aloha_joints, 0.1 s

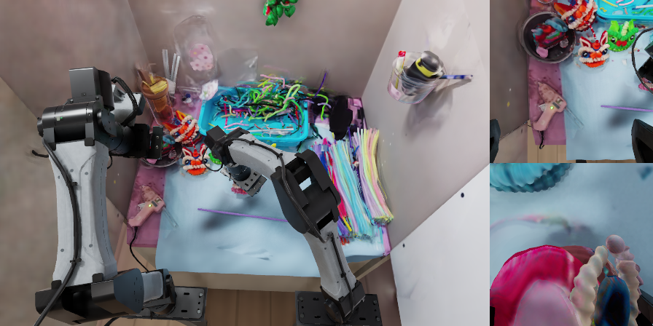R joints 41 126 97 -60 14 80, 345 22 39, 16 -18 -97, -64 -77 3, 82. L joints 12 76 98 -83 6 11, 277 260 320, 49 0 -87, -1 -100 -1, 98. Camera -106 1 860, 54 3 -84, 4 -100 -1
[0.209, 1.333, 1.707, -1.445, 0.098, 0.191, 1.00, 0.712, 2.199, 1.690, -1.055, 0.246, 1.396, 0.84]

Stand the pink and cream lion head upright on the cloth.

[0.209, 1.333, 1.707, -1.445, 0.098, 0.191, 1.00, 0.697, 2.114, 1.576, -1.032, 0.258, 1.533, 0.81]
